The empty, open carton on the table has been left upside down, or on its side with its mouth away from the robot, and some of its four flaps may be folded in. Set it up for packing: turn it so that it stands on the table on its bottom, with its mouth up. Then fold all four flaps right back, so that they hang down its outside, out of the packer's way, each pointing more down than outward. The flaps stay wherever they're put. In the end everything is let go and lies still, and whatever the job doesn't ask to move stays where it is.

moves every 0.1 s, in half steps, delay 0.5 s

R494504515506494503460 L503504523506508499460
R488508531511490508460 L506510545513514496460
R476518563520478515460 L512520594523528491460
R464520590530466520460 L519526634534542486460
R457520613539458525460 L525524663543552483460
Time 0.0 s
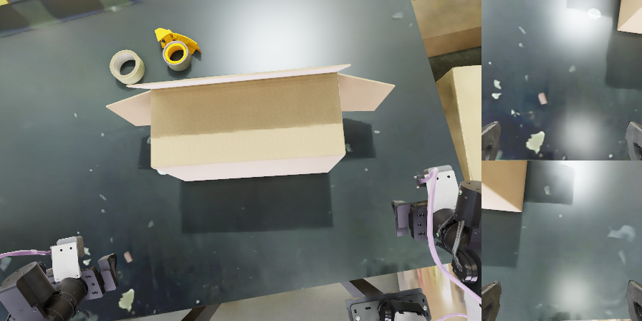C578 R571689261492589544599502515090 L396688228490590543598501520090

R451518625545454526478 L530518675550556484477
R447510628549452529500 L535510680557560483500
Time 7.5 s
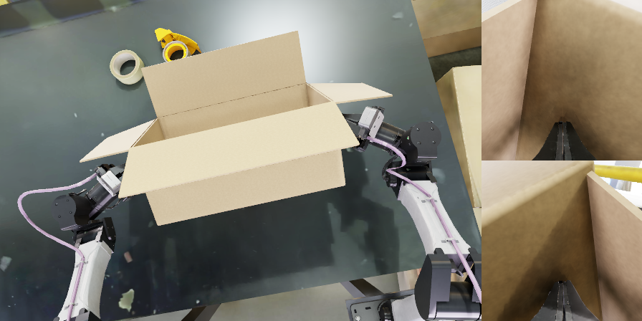C578 R530694308410499543543481588000 L419694286572499570568521430000

R480530374501476490500 L563508391507518511500
R483534371495476491500 L561514387501518510500
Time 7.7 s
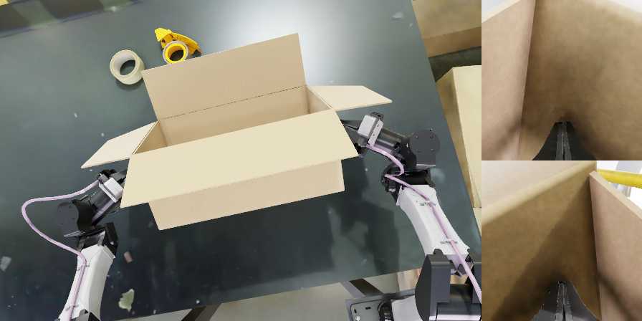C578 R530694305410497543542474587000 L419695283571498570569525432000

R481534381491476493500 L558514397499520508500
R483538383489476492500 L556520396497520508500
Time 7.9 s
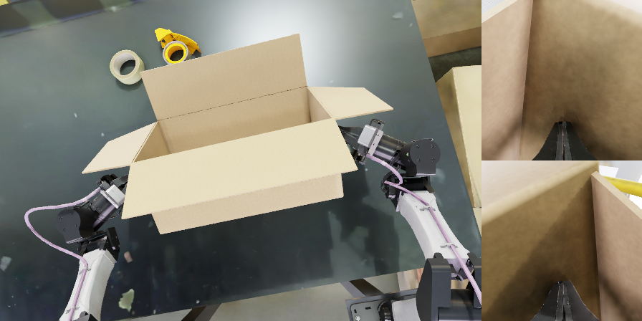C578 R530694301410495542542468585000 L419696280570497571569530434000

R483540381489476492500 L556526396495522507500
R486544379489476492500 L554530392495520505500
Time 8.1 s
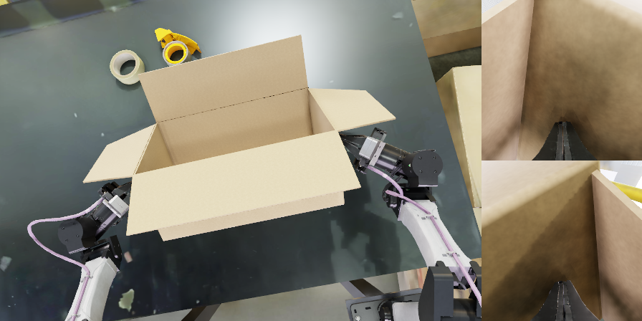C578 R532695295410496543542466584000 L420696274570497572569533435000

R486550379489476494500 L552536392495522505500
R488554379489476494500 L552540392495522505500
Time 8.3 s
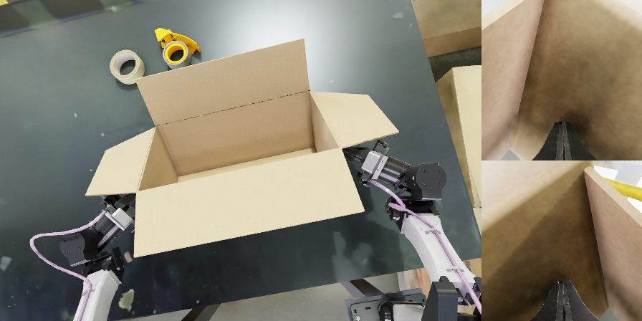C578 R533697288410498543541466584000 L422698267569499572569533435000

R487554381488474496500 L550542396495522505500
R489560384488474496500 L550550396494522503500
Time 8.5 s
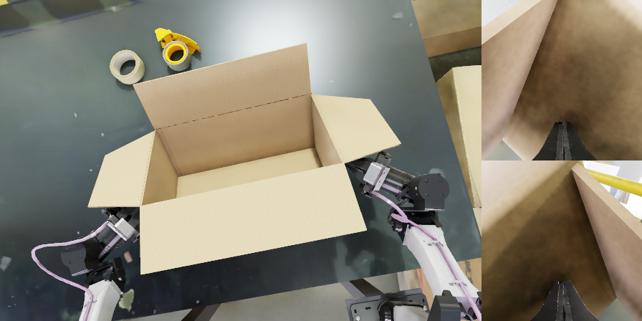C578 R534699282410500543541466585000 L423700261569501572568532434000

R489562386490474497500 L550554398494522501500
R490560392490476497500 L549554402494522501500
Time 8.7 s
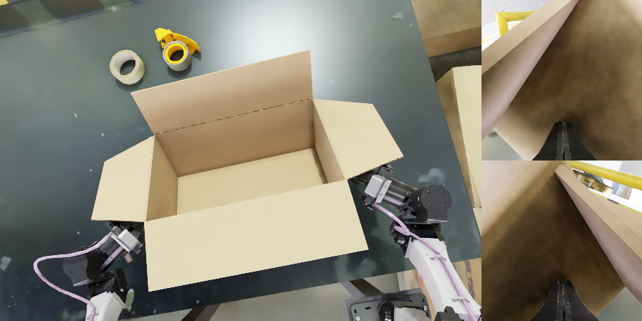C578 R535702276410502544540467585000 L424702255569503572568532434000

R489564396490478499500 L547560405494522499500
R489564402488478500500 L546562413492522497500
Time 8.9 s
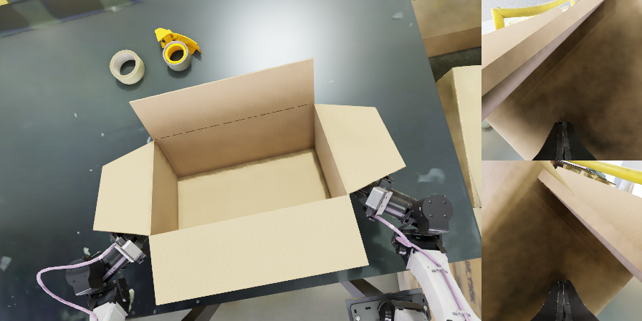C578 R537705269410505543540468586000 L425705249569505572568531433000

R487558412488478502500 L544556423493522495500
R495550431486482502500 L530550437489516494500
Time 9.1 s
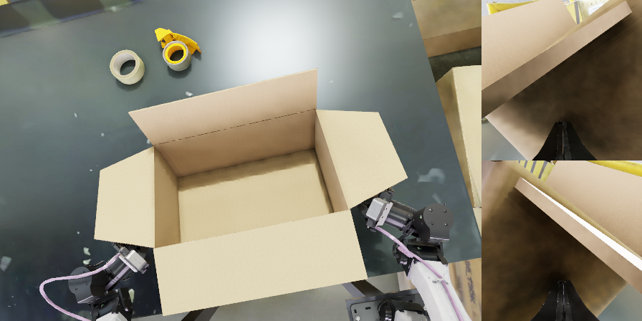C578 R537709263410507542538468587000 L426709243569507572567532433000

R501544444484486502500 L519546446487512494500
R506542454484490502500 L512542453485508494500
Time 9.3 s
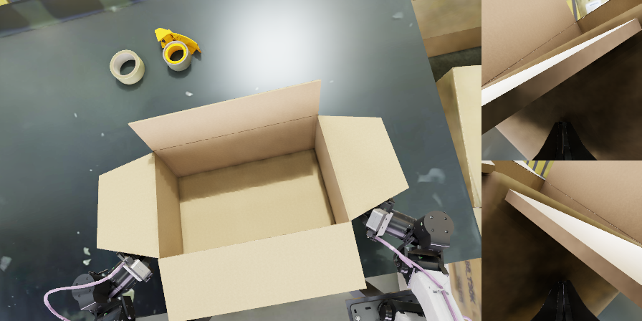C578 R538713258410509542538468587000 L427712238569509572567532433000

R505532464486494502500 L509534465489506494500
R509520479492498501500 L503520476492502497500
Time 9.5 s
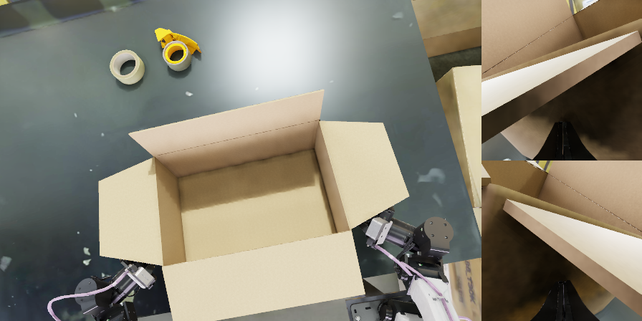C578 R539717254410510542536467587000 L428716234569510572565534432000

R511512489494500499500 L496510485496500501500
R514506498496502499500 L491506493
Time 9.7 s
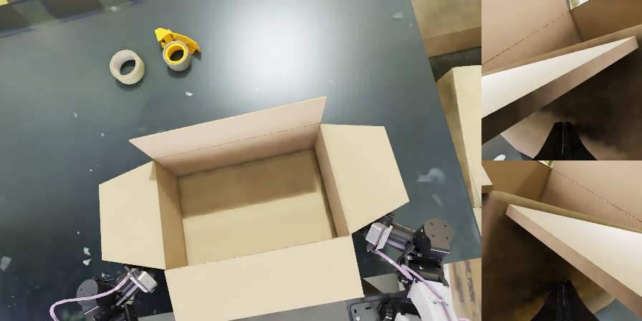C578 R540720252409512539534468588000 L428719232571511570564533430000

R516502504498504498500 L486504496499496504500
R516506502 L489508494
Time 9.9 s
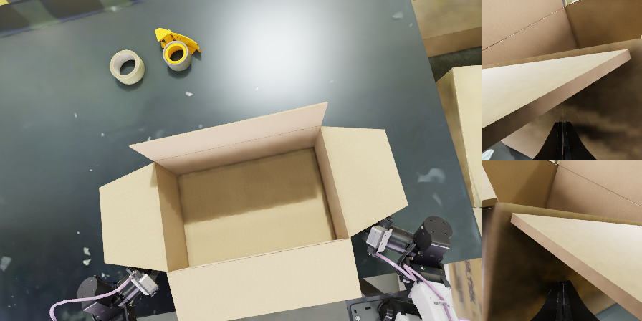C578 R540723249408513537533472590000 L428722229572512568563528428000

R516506500496504497500 L489508492496494501500
R510506497 L493506493
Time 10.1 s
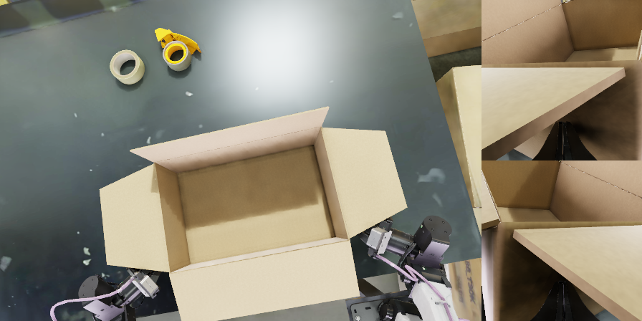C578 R541724248408514537533474591000 L428723228572513568564527428000

R503506492 L499504492
R501506490 L503504492
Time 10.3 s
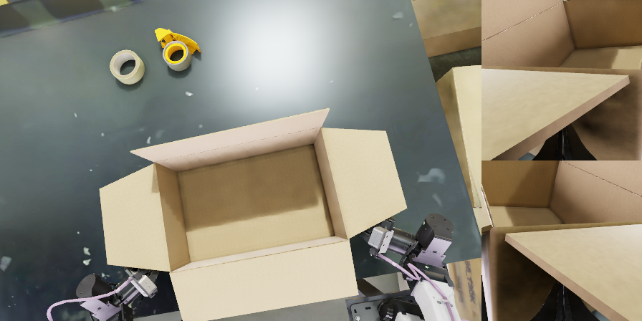C578 R542723249409515538533473590000 L427722229571514569564528428000

R501504492 L503504492
R501504492 L501504492
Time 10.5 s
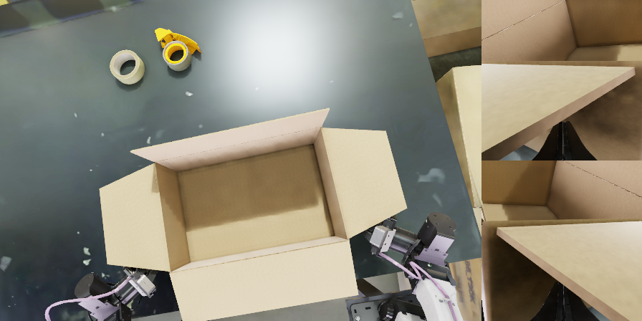C578 R543724250409515539534472590000 L425723229570514570565528429000

R501504494 L501502492
R501502494 L501502494
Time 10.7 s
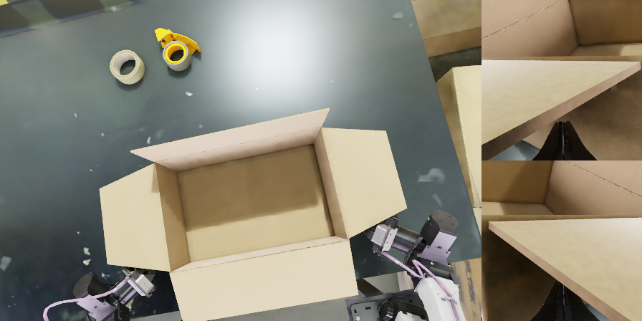C578 R544724250409516539534472590000 L425723229570515570565528429000

R501502494 L503502494
R501502494 L503502494
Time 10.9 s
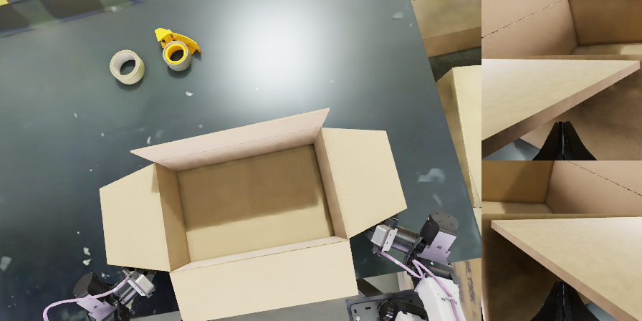C578 R544724250409516539534472590000 L425723229570515570565527429000

R501502494 L503502494
R501502494 L503502494
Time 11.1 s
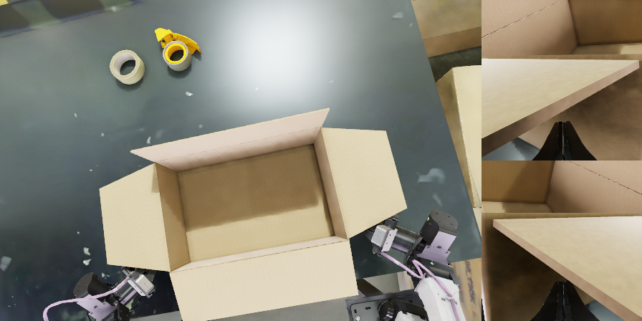C578 R544724250409516539534472590000 L425723229570515570565527429000

R501502494 L503502494
R501502496 L503502494
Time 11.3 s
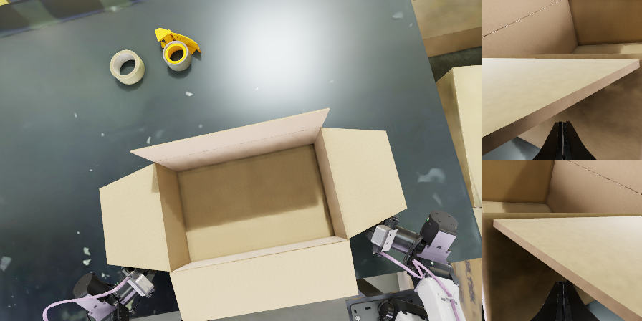C578 R544724250409516539534472590000 L425723229570515570565527429000

R501504496 L503502494
R501504496 L503502494
R505500491490508501500 L500500486492494499500
R510496485480514499500 L497496479484488496500
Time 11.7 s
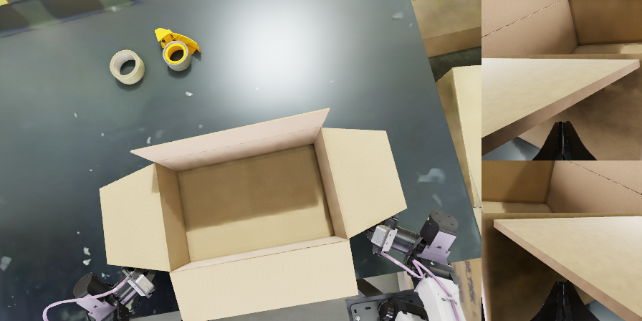C578 R544724250409516539534472590000 L425723229570515570565527429000

R519492474462526499500 L491490464467474492500
R525494465442536498500 L488490456451464486500
R531494460428544499500 L485490446438456480500
R532496458417548499500 L488500440429452471500
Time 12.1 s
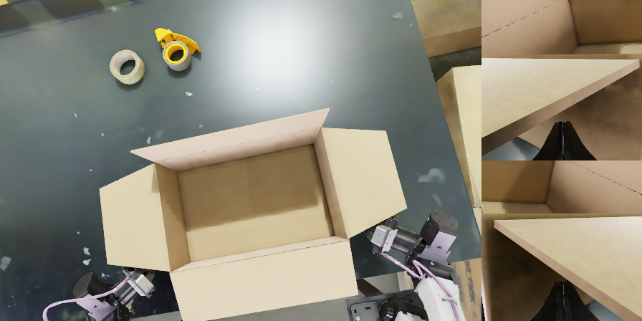C578 R544724250409516539534473590000 L425723228570515570565527429000

R535492460415554499500 L485496442424448466500
R537486463413558499500 L487488442422446466500
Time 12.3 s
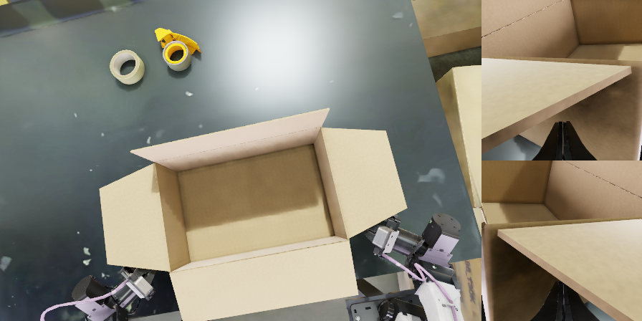C578 R545721249411518543538474589000 L424721226566517573569525432000

R544462475420564494500 L482460455427440472500
R548444486427570490500 L479440463430436479500
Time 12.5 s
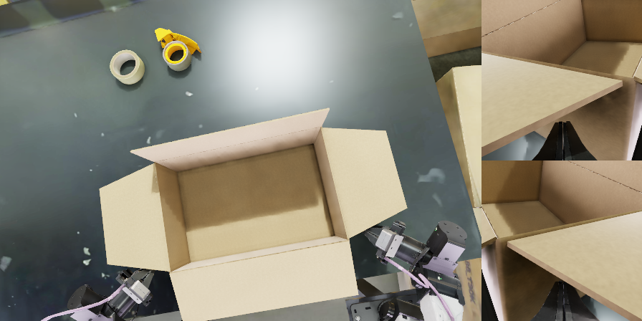C578 R547718247416524549546483587000 L422717224558523578575520438000

R551438499431572487500 L471432472432430481500
R548442506436574484500 L466430479433428485500
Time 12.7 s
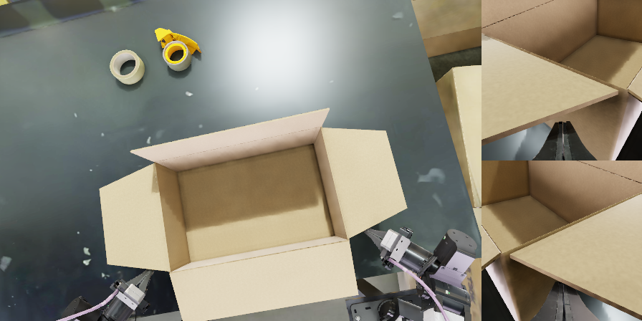C578 R550715245423532555556494582000 L420715220549531581584508446000

R536472545444568481500 L458458513441428490500
R528500580452564478500 L450484546446430497500
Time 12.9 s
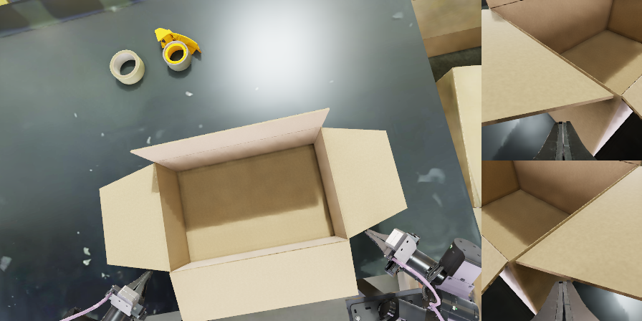C578 R552710243431543559567506574000 L418709218540541582590498457000

R522532612461558475500 L440520585453436506500
R525538632473554472500 L429528612464438515500
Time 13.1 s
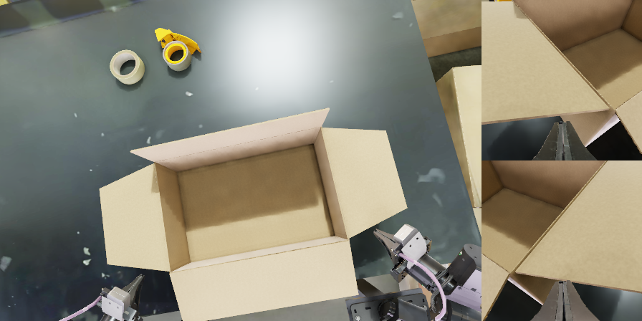C578 R555701243442553562577511562000 L417701216530550581595492470000

R538556614484540480500 L417548598476452515500
R547576587491526491500 L414560573486464512500
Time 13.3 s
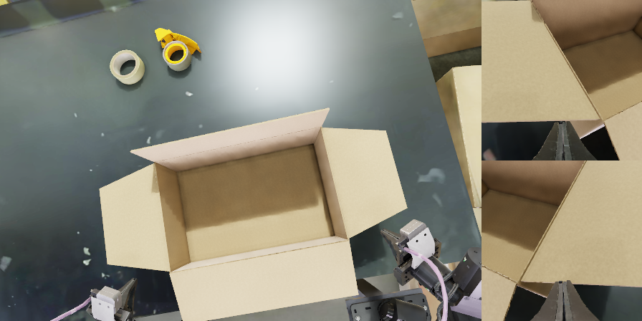C578 R556694245452562562585515551000 L416692217521560578598488483000

R538600545493510505500 L425584535494480499500
R517626524488496517500 L446612513493496489500
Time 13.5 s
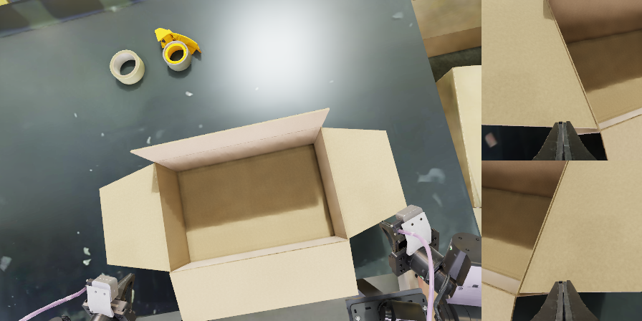C578 R554697252461574555590517541000 L416693223515571569599485494000

R471636508486480530500 L487638508493514475500
R437626504489472541500 L522638515498526466500
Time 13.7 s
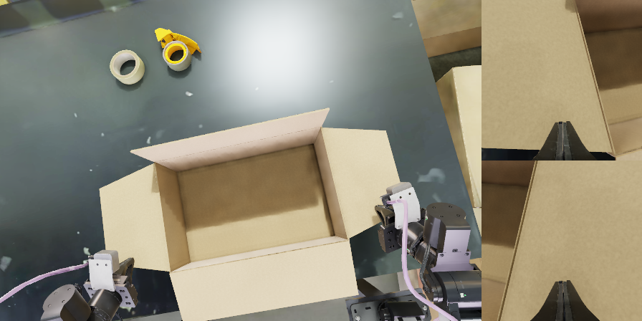C578 R555704262471582550594515531000 L412699233507580560599488505000

R407596500495470542500 L563620526505532460500
R393570498499472540500 L587600531510534457500
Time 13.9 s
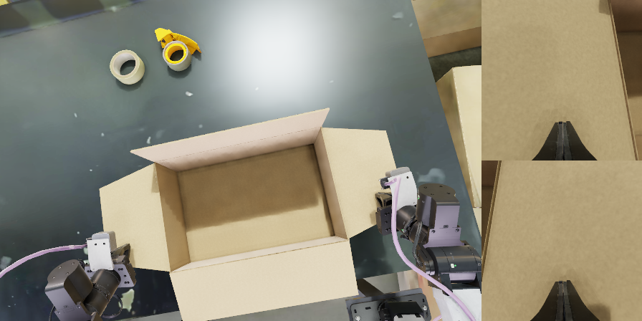C578 R559711265474583549596515525000 L405704236501581559598489514000

R404532508506478533500 L594568535513528463500
R425510514507488525500 L598548535514524470500
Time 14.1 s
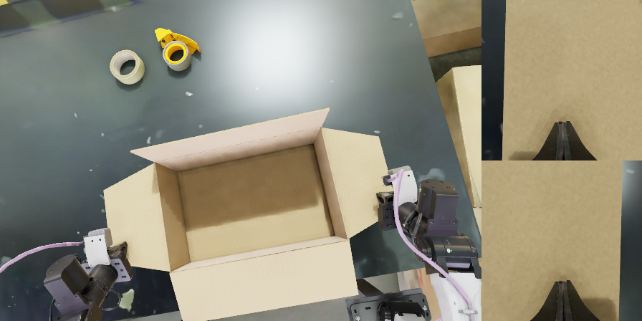C578 R560724265468586541594523524000 L401716235505584554597483517000

R469468548514500518500 L567510513516520484500
R501442573517506512500 L534484490515516492500
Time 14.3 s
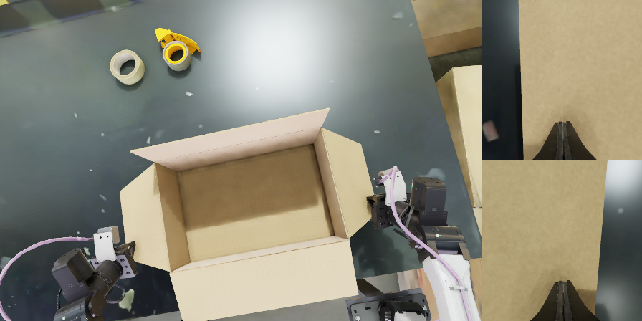C578 R554734263457584533590535528000 L405728235518585550595473511000

R523414600521510511500 L497450449518522504500
R535396616523512507500 L477426414520530515500
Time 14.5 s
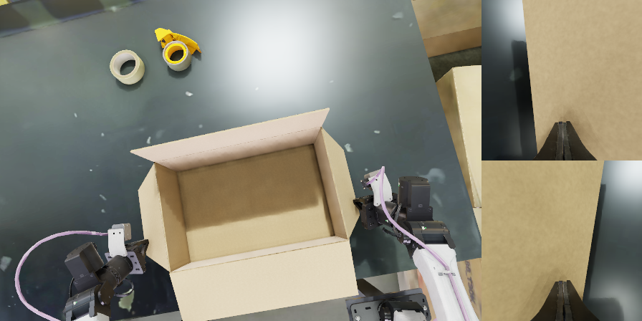C578 R546739262448581528584542534000 L412736237531582548593463505000

R521394600519512507500 L477414384519540523500
R502396581515510508500 L488412373519548527500
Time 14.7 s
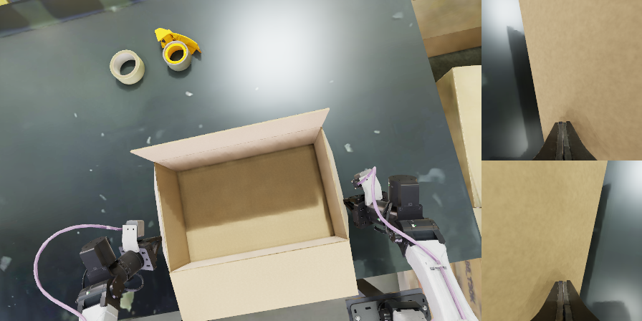C578 R543738264444578529582545536000 L419739239538579548591458497000

R472390561513510510500 L528426364516560532500
R451384552511512509500 L563440357512568534500
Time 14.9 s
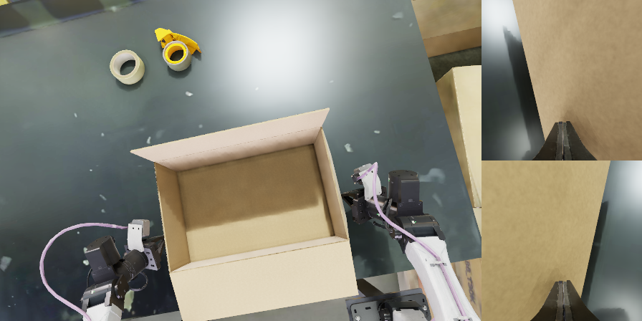C578 R544732272443574535581545537000 L419736238540576551590457493000

R432382546513512510500 L592448353511574538500
R431386547513516508500 L600450352511572540500
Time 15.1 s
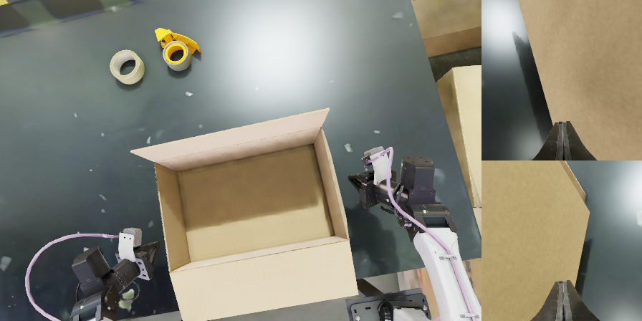C578 R547722282444570543582543537000 L414728231537575554592464487000

R420422542511520506500 L608462371509564538500
R406452538510522503500 L613474390506558533500
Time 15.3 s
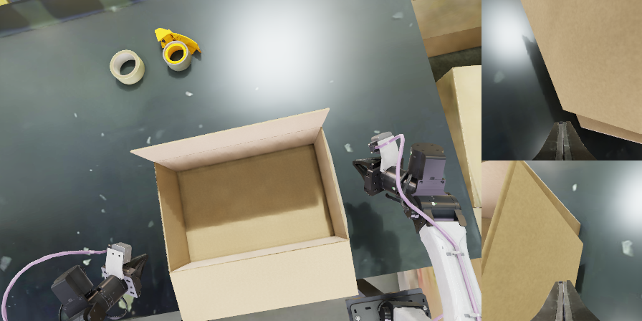C578 R547713288444567549582542538000 L411720223534575556594475477000

R402482552506520503500 L624496433497544524500
R443490553506520503500 L577508468492516513500
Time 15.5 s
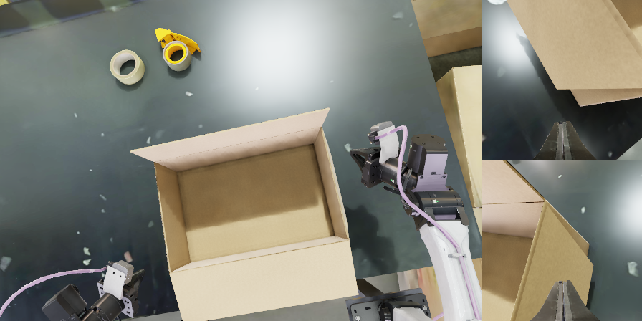C578 R540702292441562552581543540000 L417715213536576554590487459000

R454486577510520503500 L571512513495488507500
R472490607507514507500 L550534549505466509500
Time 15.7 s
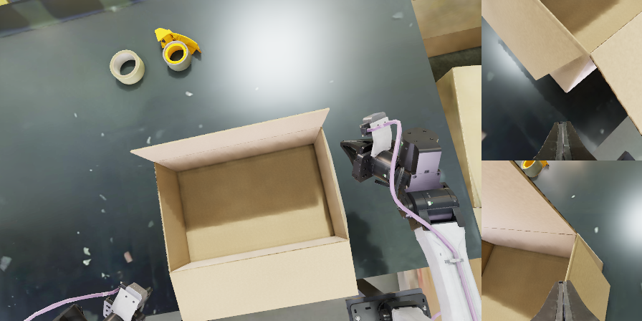C578 R533693295441558556581543541000 L424709204535576554583501445000

R467488641504504513500 L567554555513476512500
R470522649495492520500 L530586579521466511500
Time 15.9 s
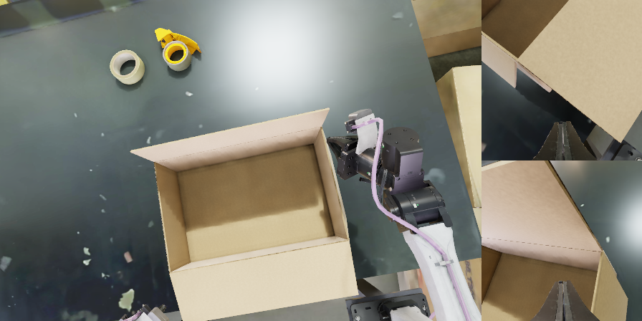C578 R523692295441559555581543540000 L437707195542578546565510425000

R476554636486482526500 L502604595531466508500
R490592604480474530500 L483598611534466502500
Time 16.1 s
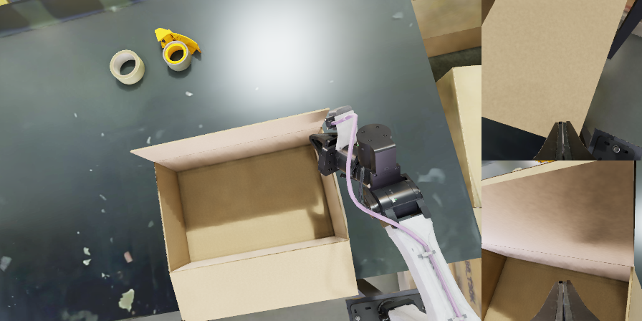C578 R519693298443559557582544537000 L445708192544580540557509419000

R494614578477468533500 L482578621535472496500
R499630538476460533500 L491538614533482494500
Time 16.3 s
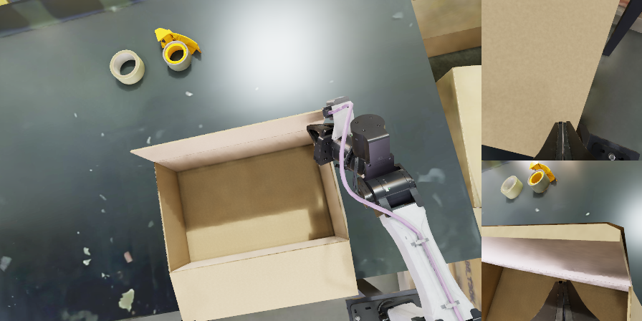C578 R515692309442557558581545537000 L452712191543582537552511415000

R502632514476454533500 L497516596529492496500
R507622479480452532500 L501482542525500495500
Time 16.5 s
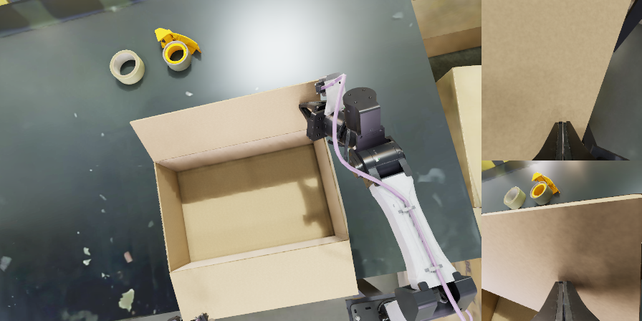C578 R513696321437555555578550538000 L453722196536583541557515419000

R512612453482450530500 L497464496521504495500
R509590429487456523500 L491460462516504498500
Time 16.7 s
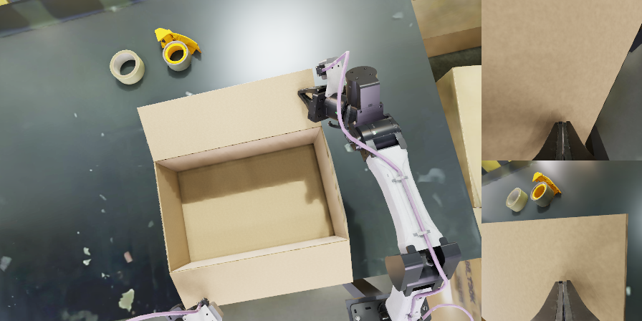C578 R514705329430554547571559538000 L450732203531582548565519426000

R507576418489462519500 L483468447508502501500
R507552432494474513500 L481488461499498506500
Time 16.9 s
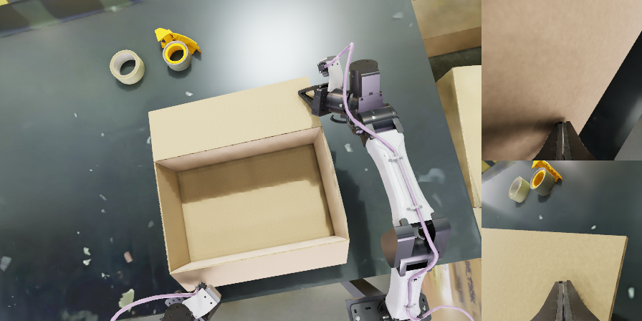C578 R515718332422552536563568538000 L449736210527580553569522431000

R510534451497482510500 L478500481495492507500
R541508477501488506500 L483504494497492506500
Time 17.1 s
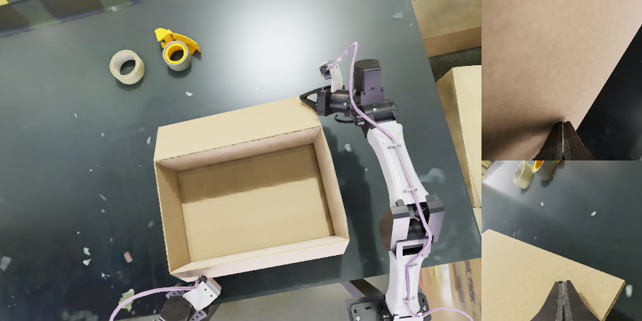C578 R517727330416548525554574540000 L449733212529577557569524431000

R570492491501492504500 L488500500499492504500
R587490501499494504500 L492496503502494502500
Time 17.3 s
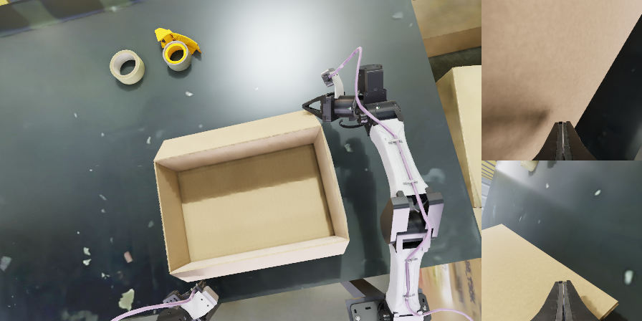C578 R518733325412544516547578542000 L450728208535572560566526430000

R587496501 L493494505504494501500
R550512486492494503500 L493492505504496501500
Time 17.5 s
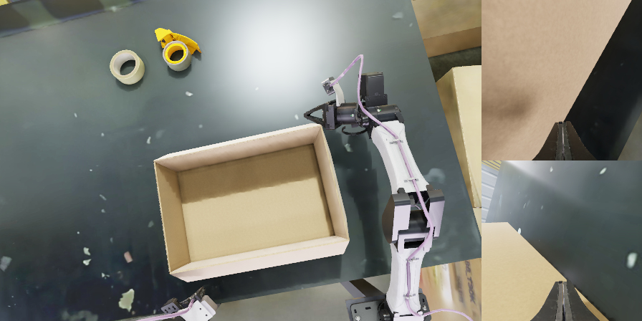C578 R519736321410543511543580542000 L449729205533574558566526430000

R514520474488492502500 L493492505504496501500
R490520470489492505500 L495492505504496501500
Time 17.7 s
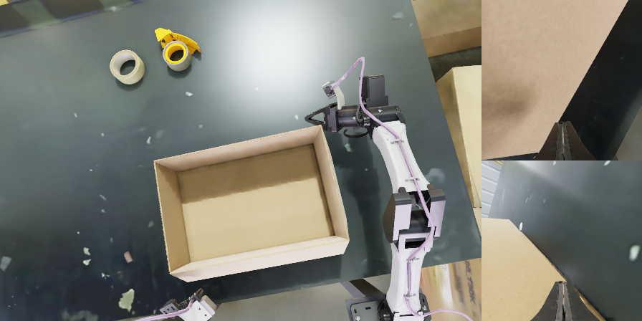C578 R522735321410542510542579545000 L448729205532575557566525430000

R484514480493494505500 L495492505506496501500
R488512486496496503500 L495492505506496501500
